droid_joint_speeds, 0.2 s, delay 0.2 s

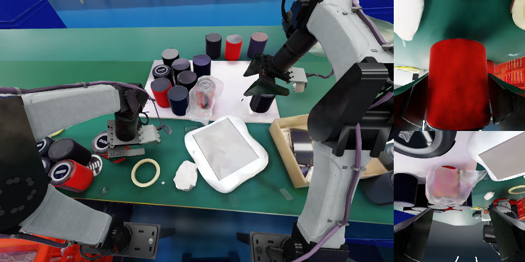R joints 1 134 135 -90 -22 96, 455 -129 164, 2 37 -93, -100 8 1, 87. L joints -4 99 60 -58 -24 65, 253 313 65, -9 41 -91, -94 -33 -5, 80. Camera 45 -6 546, 50 8 -86, 7 -100 -5

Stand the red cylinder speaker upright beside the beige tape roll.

[0.00, 0.00, 0.00, 0.00, 0.00, 0.00, 0.00, 0.00, -0.01, 0.00, -0.01, 0.02, -0.01, 0.55]
